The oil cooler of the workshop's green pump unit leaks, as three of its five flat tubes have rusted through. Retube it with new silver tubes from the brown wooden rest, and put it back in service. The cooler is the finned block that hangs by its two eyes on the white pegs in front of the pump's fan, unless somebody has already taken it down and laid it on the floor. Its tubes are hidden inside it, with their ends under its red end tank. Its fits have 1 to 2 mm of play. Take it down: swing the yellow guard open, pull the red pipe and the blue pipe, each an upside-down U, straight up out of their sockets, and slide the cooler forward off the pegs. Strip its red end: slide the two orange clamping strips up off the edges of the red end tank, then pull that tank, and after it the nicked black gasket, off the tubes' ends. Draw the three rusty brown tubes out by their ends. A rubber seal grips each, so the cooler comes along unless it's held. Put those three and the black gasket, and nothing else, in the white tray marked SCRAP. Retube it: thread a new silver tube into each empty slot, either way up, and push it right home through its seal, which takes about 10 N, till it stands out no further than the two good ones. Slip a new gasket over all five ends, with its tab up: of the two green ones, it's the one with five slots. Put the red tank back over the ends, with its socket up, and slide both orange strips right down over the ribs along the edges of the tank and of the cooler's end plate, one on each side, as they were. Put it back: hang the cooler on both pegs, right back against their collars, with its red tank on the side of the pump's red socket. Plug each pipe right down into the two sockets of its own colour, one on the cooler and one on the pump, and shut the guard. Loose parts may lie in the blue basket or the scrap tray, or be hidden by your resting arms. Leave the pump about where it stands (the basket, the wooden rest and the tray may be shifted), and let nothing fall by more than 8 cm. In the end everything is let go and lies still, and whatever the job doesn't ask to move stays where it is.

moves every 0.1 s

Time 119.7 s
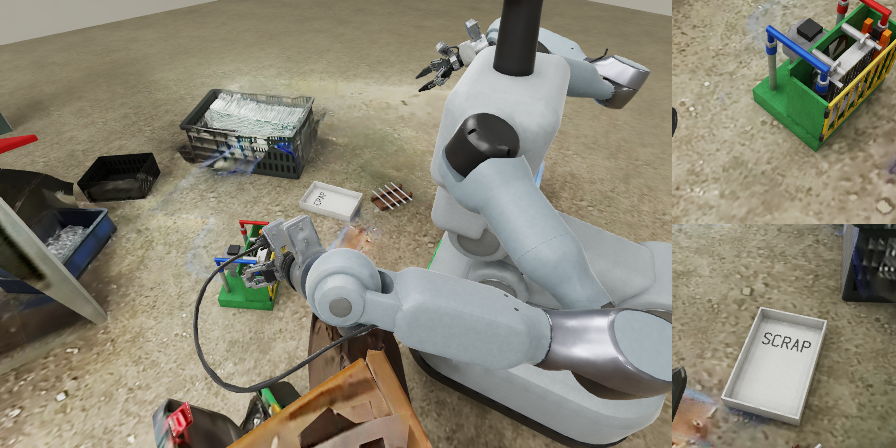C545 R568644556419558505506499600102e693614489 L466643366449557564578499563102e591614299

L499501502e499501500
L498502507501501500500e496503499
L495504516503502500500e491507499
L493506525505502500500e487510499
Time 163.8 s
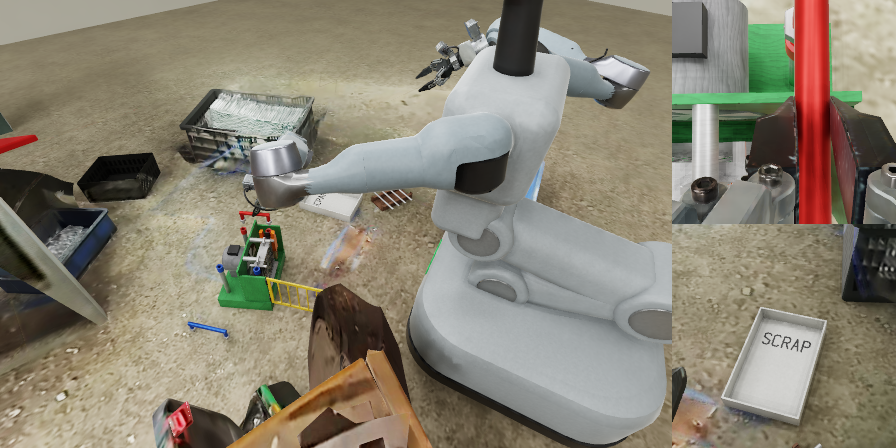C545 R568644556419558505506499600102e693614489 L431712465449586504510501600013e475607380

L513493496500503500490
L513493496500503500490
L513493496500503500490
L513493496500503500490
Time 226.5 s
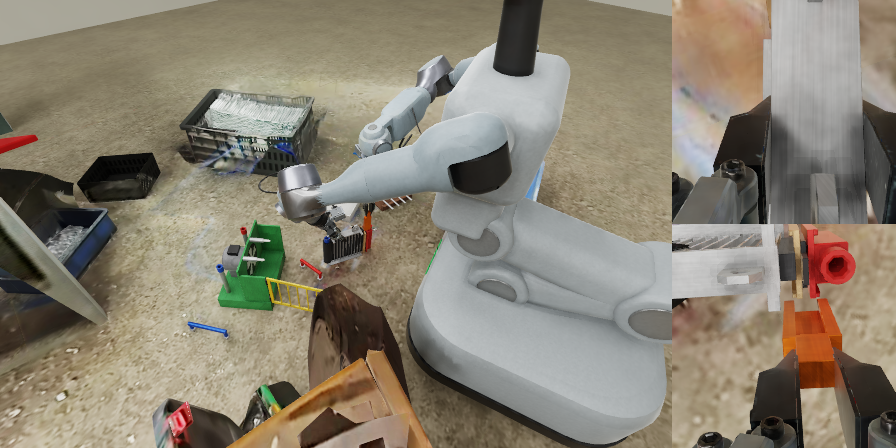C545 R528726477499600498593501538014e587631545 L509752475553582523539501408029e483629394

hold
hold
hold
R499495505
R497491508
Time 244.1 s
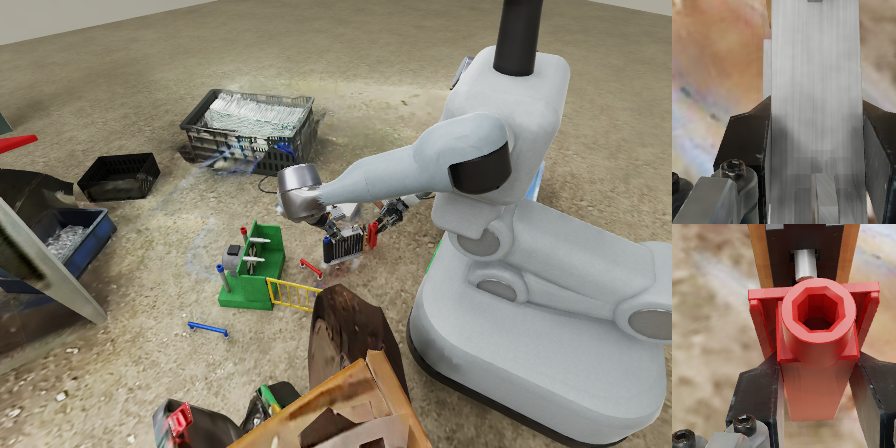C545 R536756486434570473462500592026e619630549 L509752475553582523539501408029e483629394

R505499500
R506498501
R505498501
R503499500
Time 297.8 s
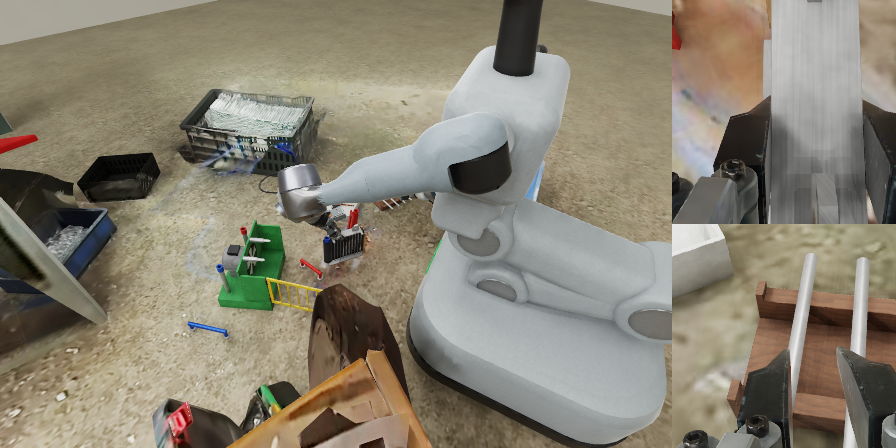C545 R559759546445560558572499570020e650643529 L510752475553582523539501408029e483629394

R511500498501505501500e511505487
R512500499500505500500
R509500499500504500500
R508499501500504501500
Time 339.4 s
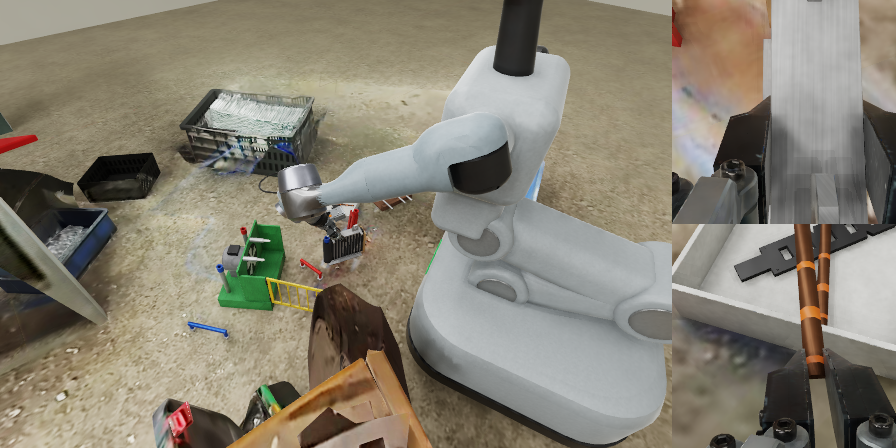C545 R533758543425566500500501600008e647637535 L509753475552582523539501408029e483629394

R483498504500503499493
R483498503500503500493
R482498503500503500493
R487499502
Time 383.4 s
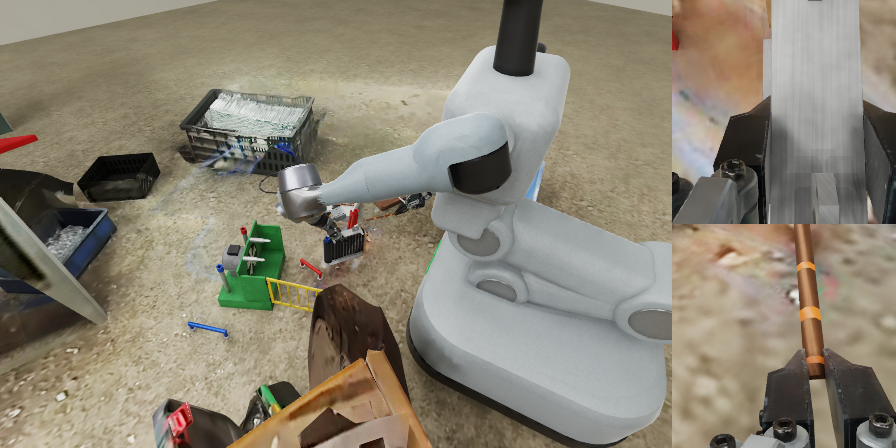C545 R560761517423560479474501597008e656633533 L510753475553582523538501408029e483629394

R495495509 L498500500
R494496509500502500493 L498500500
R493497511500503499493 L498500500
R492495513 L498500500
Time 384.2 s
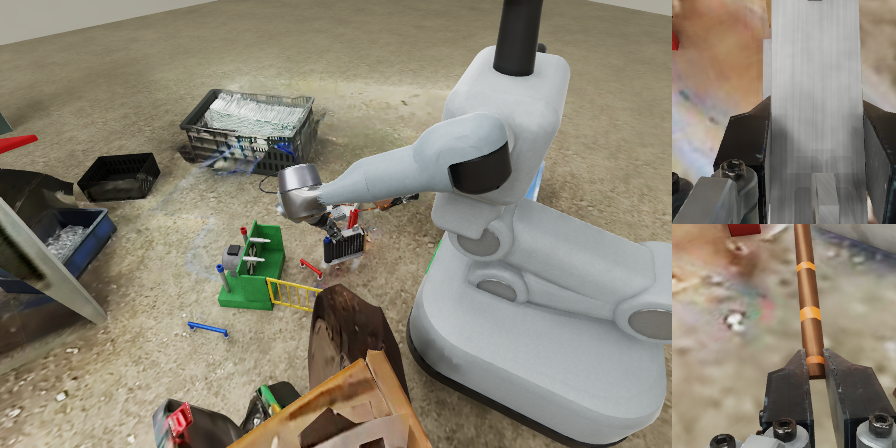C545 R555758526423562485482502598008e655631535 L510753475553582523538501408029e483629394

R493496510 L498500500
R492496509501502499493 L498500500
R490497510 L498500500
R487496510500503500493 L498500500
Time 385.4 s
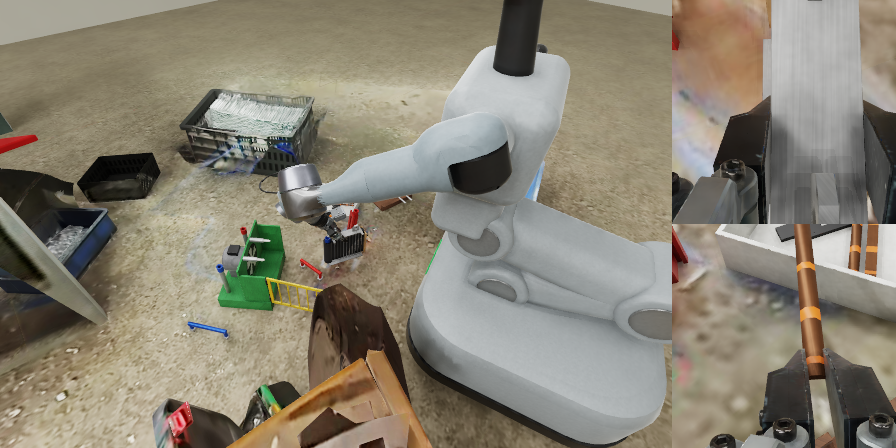C545 R544756538424565493492501600008e653631536 L510753475553582523538501408029e483629394

R484498506500503500493 L498500500
R484498507500503500493 L498500500
R484499505500503499493 L498500500
R484498506 L498500500
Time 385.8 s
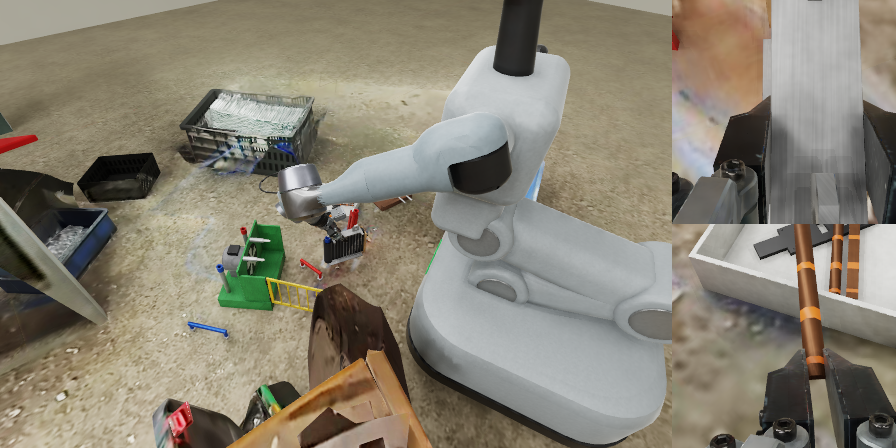C545 R539755541425566497496501600008e651633536 L510753475553582523538501408029e483629394

R486497505500502500493 L498500500
R487499504500503500493 L498500500
R486501502 L498500500
R483500501500503500493 L498500500
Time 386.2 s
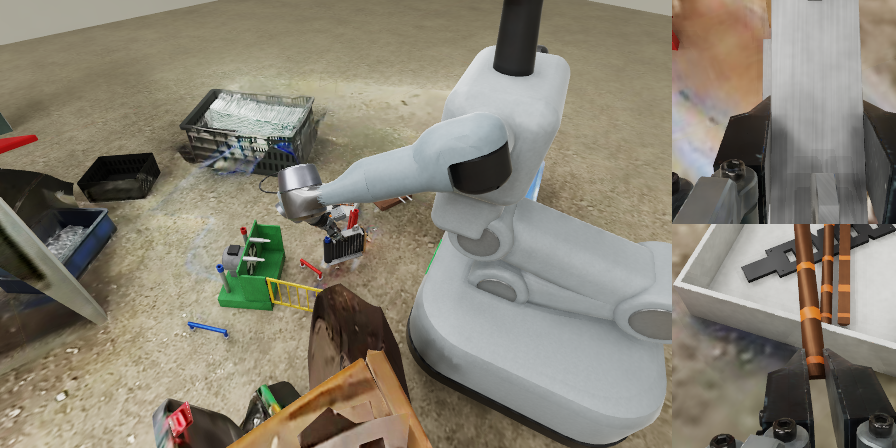C545 R535755542425566498499501600008e649635536 L510753475553582523538501408029e483629394

R483501504500503499493 L498500500
R483501503500503499493 L498500500
R483500504 L498500500
R484500503500503500493 L498500500
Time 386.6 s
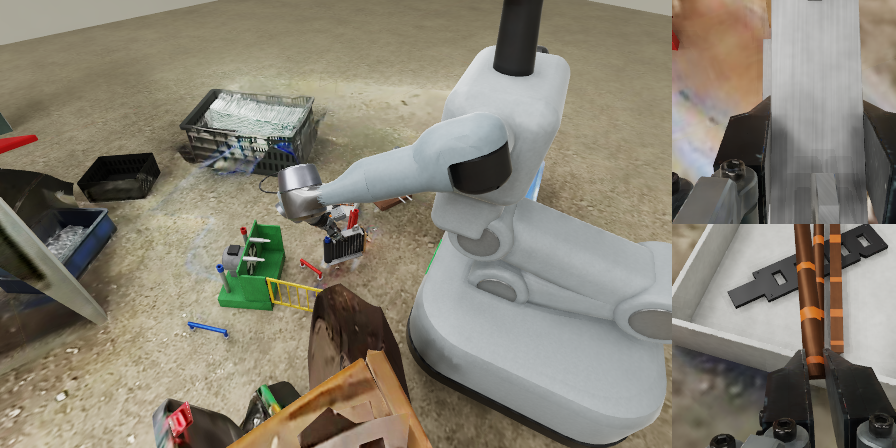C545 R528755544426567502503501600008e646639535 L510753475553582523538501408029e483629394

R487500503 L498500500
R487502501500502500493 L498500500
R486504503501503499493 L498500500
R484504502501503499493 L498500500
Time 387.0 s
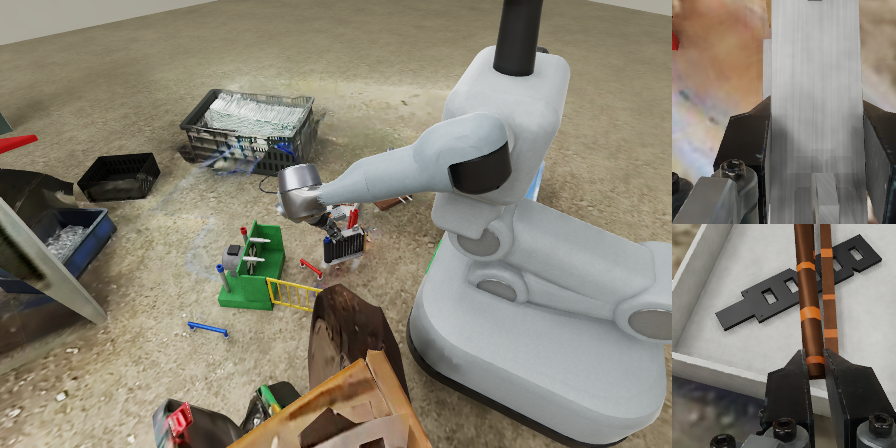C545 R524756545427568505507501600008e644641534 L510753475553582523538501408029e483629394

R484504502500503500493 L498500500
R485505502 L498500500
R487505503500502499493 L498500500
R490503502 L498500500
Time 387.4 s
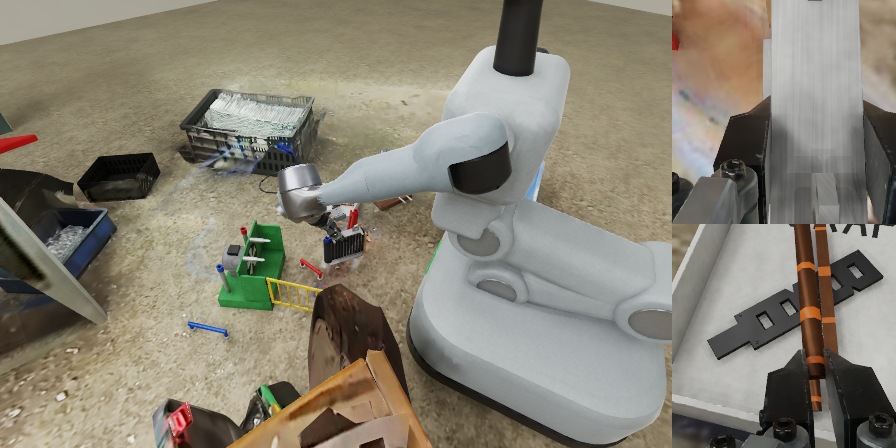C545 R517758546427568507510501599008e640646533 L510753475553582523538501408029e483629394

R493506501500501499493 L498500500
R496510500 L498500500
R497511499 L498500500
R498510499501501500493 L498500500
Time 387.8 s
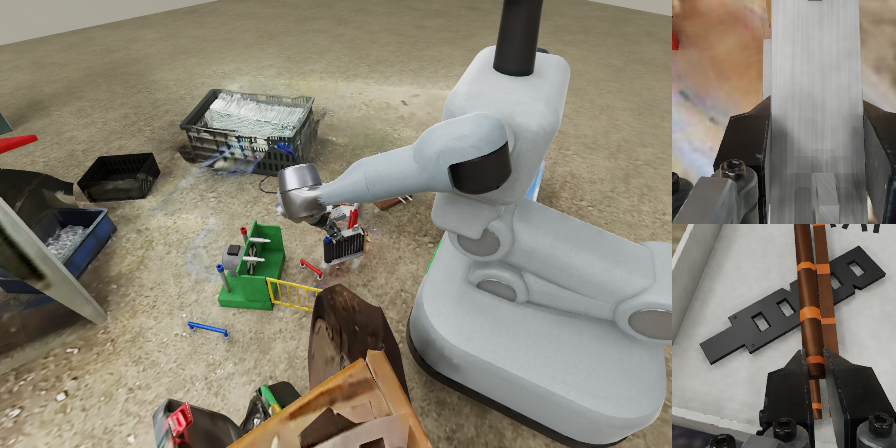C545 R516761546428569508511501599008e638648532 L510753475553582523538501408029e483629394

R498508500 L498500500
R498508499e493503501 L498500500
R498506500e494501502 L498500500
R498505500 L498500500
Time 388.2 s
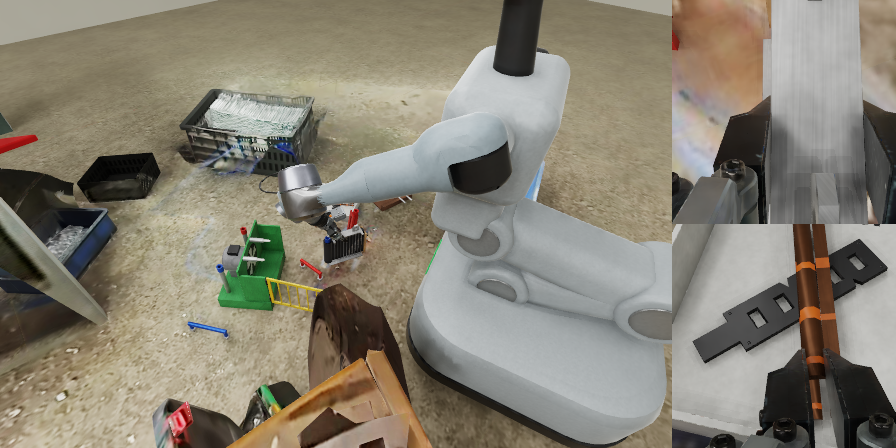C545 R515763546428568509512500599008e636649531 L510753475553582523538501408029e483629394

R499506499 L498500500
R499506498 L498500500
R499506498 L498500500
R499505499 L498500500
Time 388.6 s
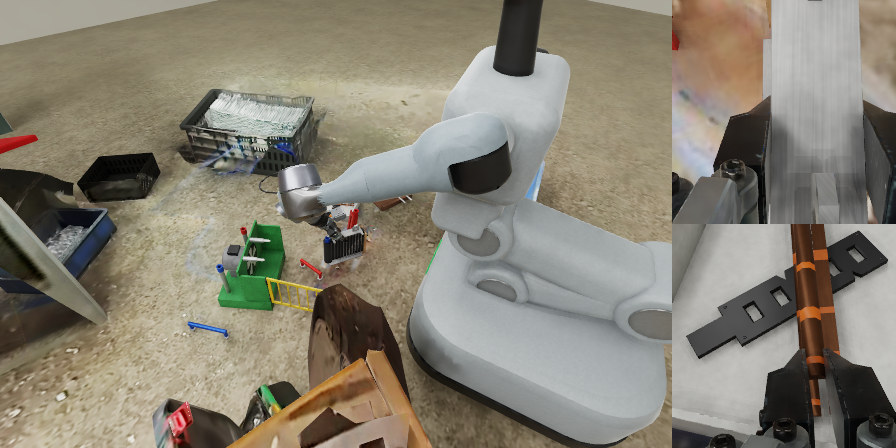C545 R515765546428568509512500599008e635650531 L510753475553582523538501408029e483629394

R499505498 L498500500
R499505499 L498500500
R498506498 L498500500
R499506498 L498500500
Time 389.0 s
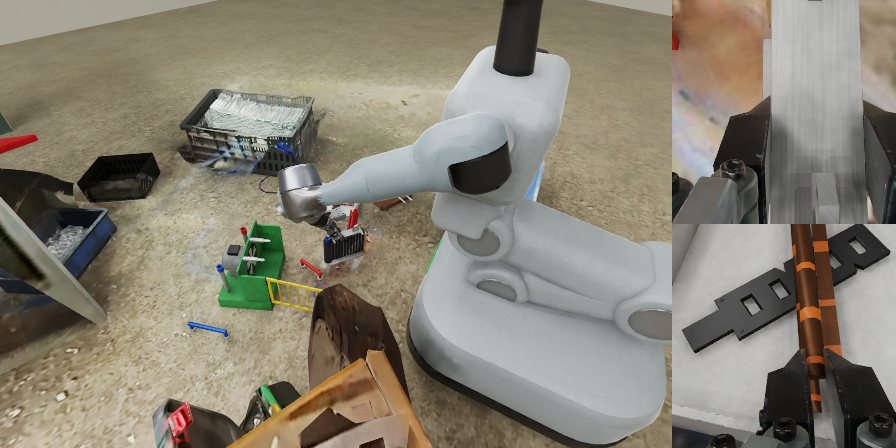C545 R515767546428568509512500599008e635651530 L510753475553582523538501408029e483629394

R499506498 L498500500
R499506499 L498500500
R498504499 L498500500
R499502499500500500514 L498500500
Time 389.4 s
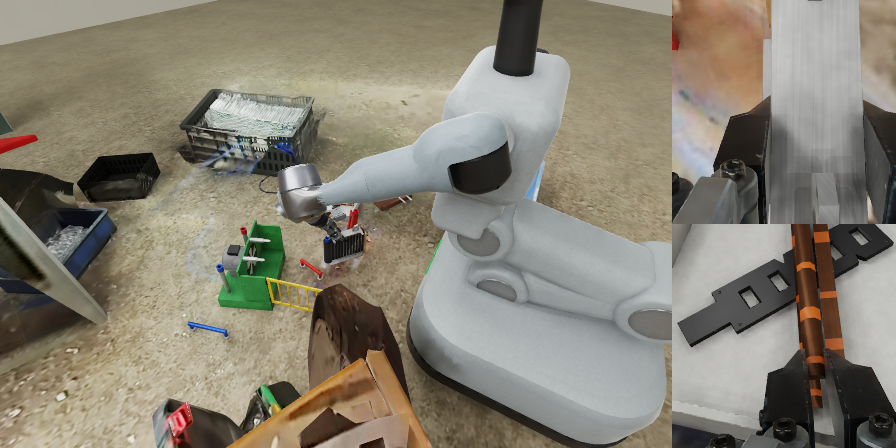C545 R516769546428569509512500599009e634652529 L510753475553582523538501408029e483629394

R499501498500500500513 L498500500
R499501498500500500511 L498500500
R499501498 L498500500
R499500498 L498500500
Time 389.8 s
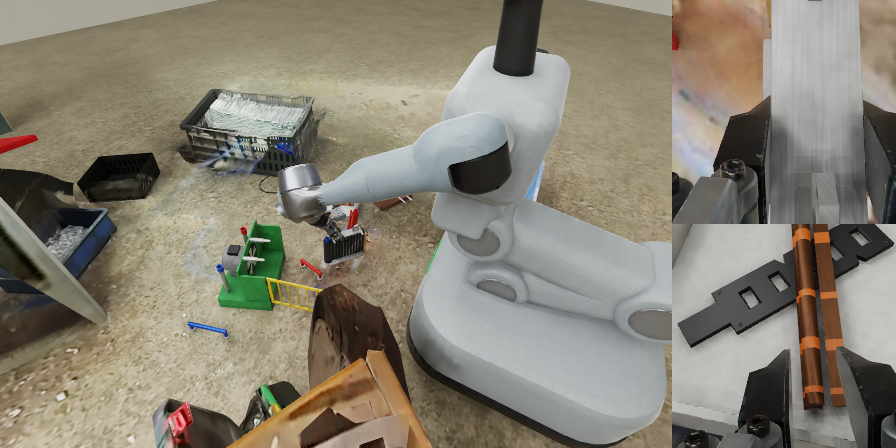C545 R515769546428568509512500599020e634652529 L510753475553582523538501408029e483629394

R499500498 L498500500
R499501498 L498500500
R499501498 L498500500
R499500498 L498500500
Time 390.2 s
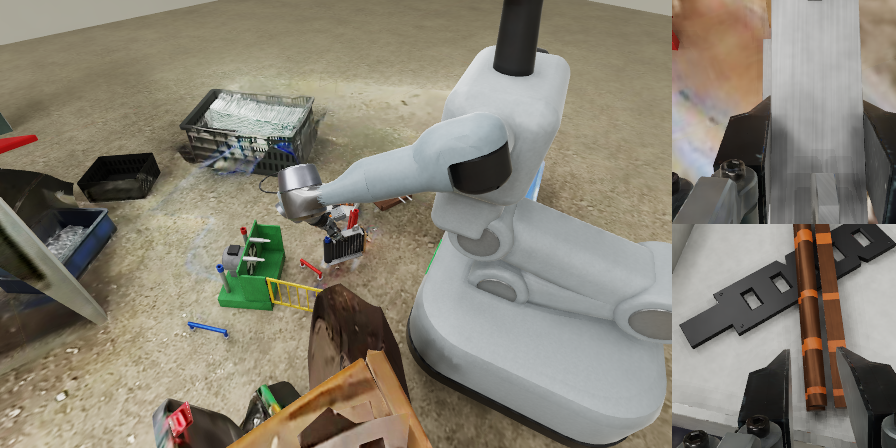C545 R515769546428568509513500599020e634652529 L510753475553582523538501408029e483629394

L498500500
L498500500
L498500500
L498500500
L498500500
L498500500
L498500500
L498500500
L498500500
L498500500
L498500500
R500494500 L498500500
R500488500 L498500500
R501485501 L498500500
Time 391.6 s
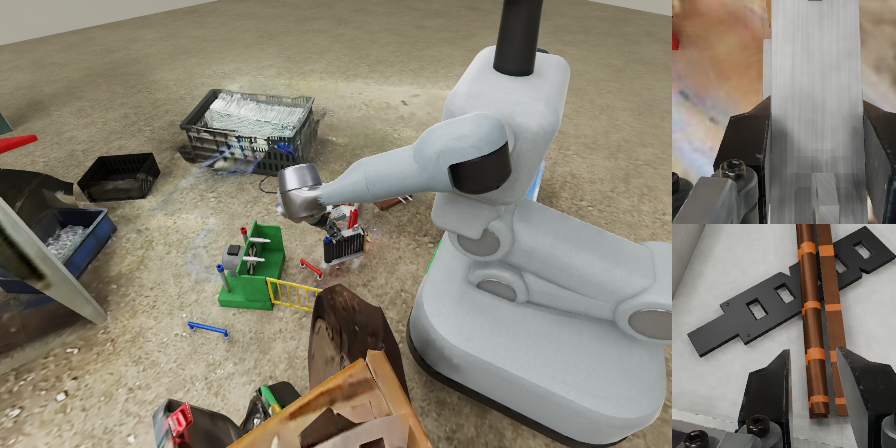C545 R515767546428569509512500599020e634651530 L510753475553582523538501408029e483629394

R502485500 L498500500
R501485500 L498500500
R501485500 L498500500
R501489500 L498500500
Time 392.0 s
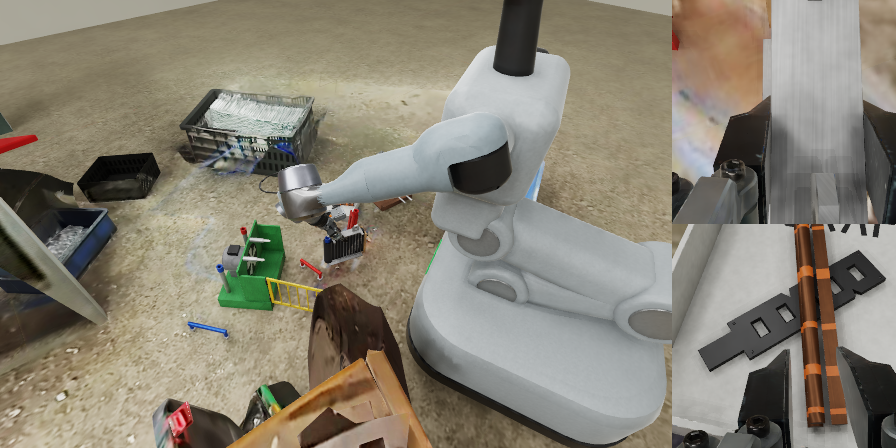C545 R515761546428569509512500599020e637648532 L510753475553582523538501408029e483629394

R507494501499502500500 L498500500
R513497501500505501500 L498500500
R517498502501506501500 L498500500
R516497499500506501500 L498500500
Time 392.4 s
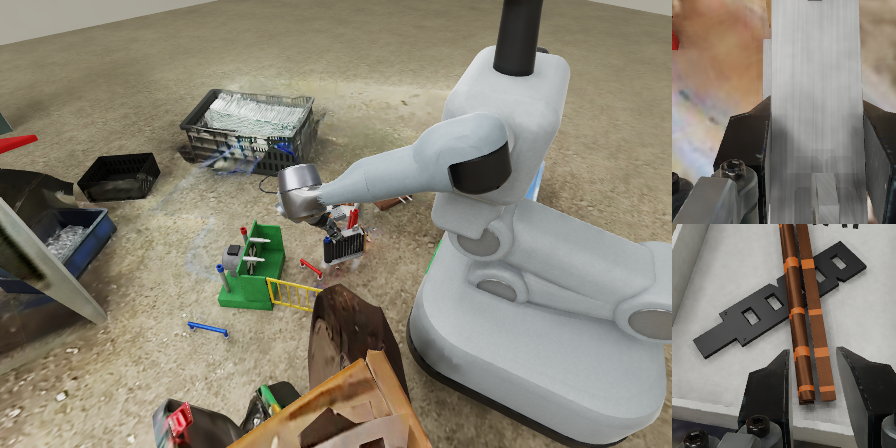C545 R520759547428568514519499598020e641646532 L510753475553582523538501408029e483629394

R515496501500507501500 L498500500
R511496501500505501500 L498500500
R512499500500504501500 L498500500
R514500503500506501500 L498500500
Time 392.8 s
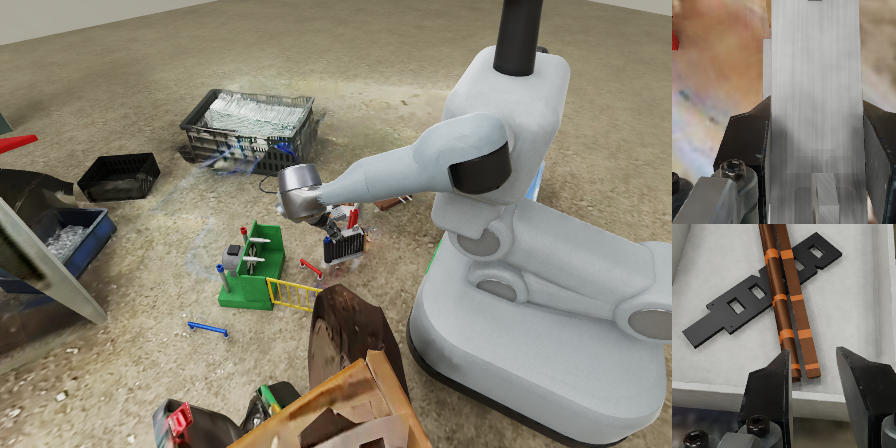C545 R524758547428567520526499597020e645645531 L510753475553582523538501408029e483629394

R517503502500507501500 L498500500
R516503501500506501500 L498500500
R516503501500506501500e505497499 L498500500
R514502501500506501500 L498500500
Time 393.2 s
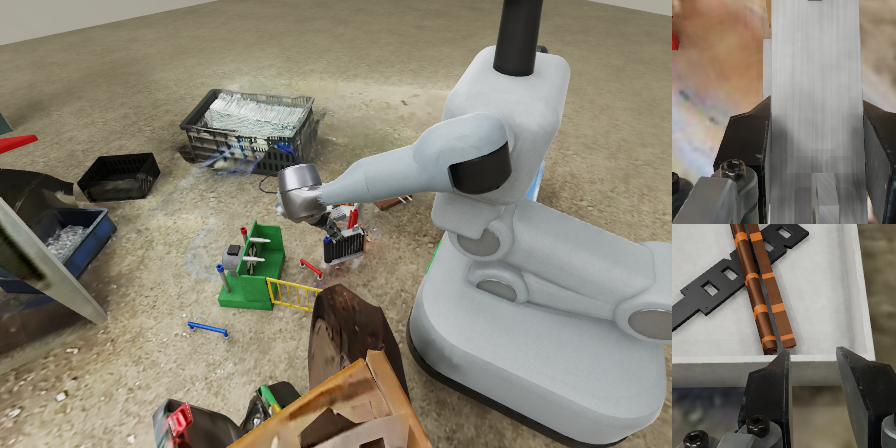C545 R530759548429565527535499594020e648644530 L510753475553582523538501408029e483629394

R515503500500506500500 L498500500
R516503500500506500500 L498500500
R516502500500506501500 L498500500
R515502500500507501500 L498500500
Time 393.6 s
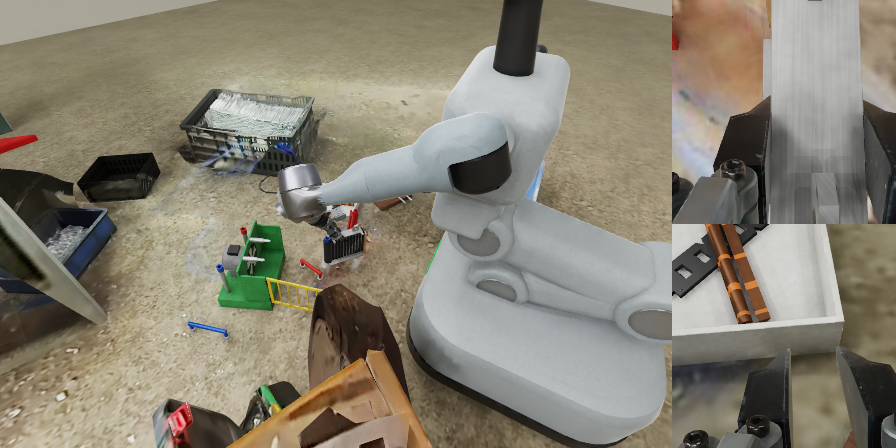C545 R536759549432565533543498590020e650644529 L510753475553582523538501408029e483629394

R515503500500507501500 L498500500
R513502500500506501500 L498500500
R515503501500506501500 L498500500
R515502501500506501500 L498500500
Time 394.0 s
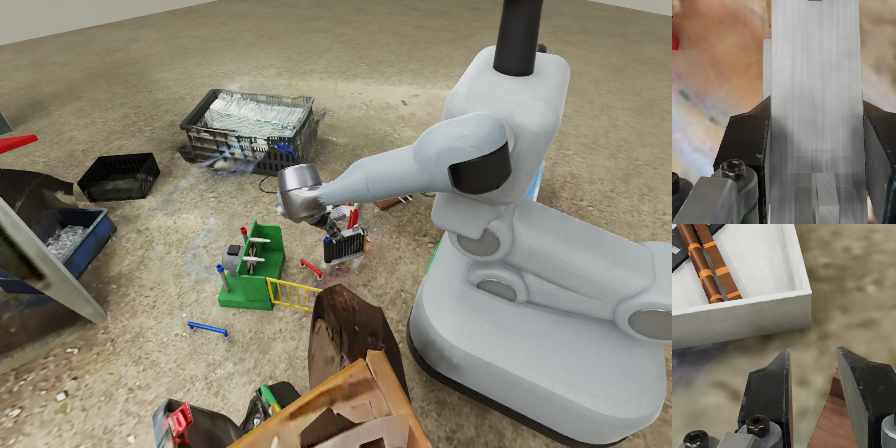C545 R542760550434564540550498586020e652645526 L510753475553582523538501408029e483629394

R516503500500506501500 L498500500
R515502500500507501500 L498500500
R516503500500507501500 L498500500
R514503500500506501500 L498500500
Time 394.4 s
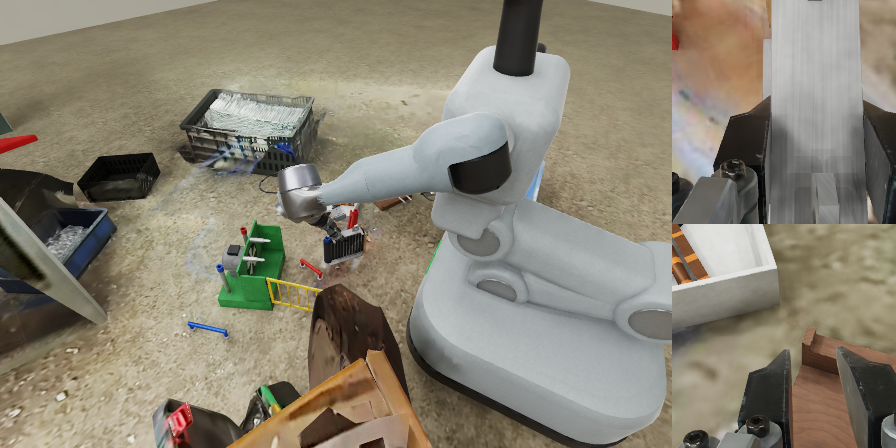C545 R547761550436562545557499582020e654645524 L510753475553582523538501408029e483629394

R515503501500506501500 L498500500
R516503502500507501500 L498500500
R517504501500507501500 L498500500
R516503501500507501500 L498500500
